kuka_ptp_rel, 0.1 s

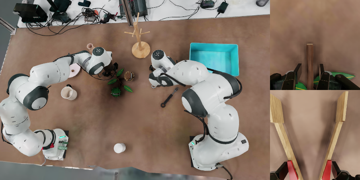R joints 20 30 9 -120 -14 151 64, 510 -238 10, 6 -2 -100, -39 -92 0, 89. L joints -31 39 -8 -102 8 139 -85, 520 128 18, 0 0 -100, 68 -74 0, 41. Camera 31 -244 1247, 27 15 -95, 4 -99 -14

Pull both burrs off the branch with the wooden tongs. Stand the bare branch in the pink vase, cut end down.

R: PTP_REL {A1 -0.05, A2 0.18, A3 0.11, A4 0.49, A5 0.17, A6 -0.83, A7 -0.17}
R: GRIP(72.7)
L: PTP_REL {A1 0.01, A2 -0.01, A3 0.02, A4 -0.06, A5 -0.01, A6 0.15, A7 0.02}
L: GRIP(0.0)
